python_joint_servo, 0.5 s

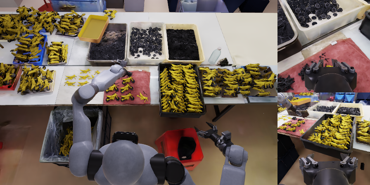R joints -132 49 108 121 51 -35 -55, 300 -451 206, 74 32 -59, 39 -92 -1, 90. L joints -33 -77 97 -47 -118 31 -1, 793 53 66, 53 -28 -80, -46 -89 0, 29. Camera -85 -47 1274, 49 1 -87, 5 -100 1
right.servo_j([-2.299, 0.853, 1.886, 2.109, 0.889, -0.606, -0.955])
right.gripper.move(0.090)
left.servo_j([-0.582, -1.336, 1.687, -0.818, -2.057, 0.534, -0.010])
left.gripper.move(0.029)

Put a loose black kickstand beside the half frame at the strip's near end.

left.servo_j([-0.521, -1.423, 1.703, -0.646, -2.033, 0.595, 0.071])
left.gripper.move(0.034)
